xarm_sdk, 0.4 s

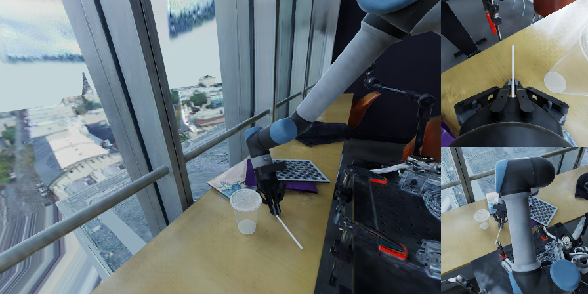R 544 61 24, -45 36 -82, 62 78 0, 8. Camera 393 509 481, 58 -71 -40, -79 -60 -10
arm.set_servo_cartesian([543.9, 60.5, 23.8, 179.7, -35.1, 141.6])
arm.set_gripper_position(79)

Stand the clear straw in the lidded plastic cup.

arm.set_servo_cartesian([545.1, 57.7, 32.1, 179.7, -35.2, 141.5])
arm.set_gripper_position(78)
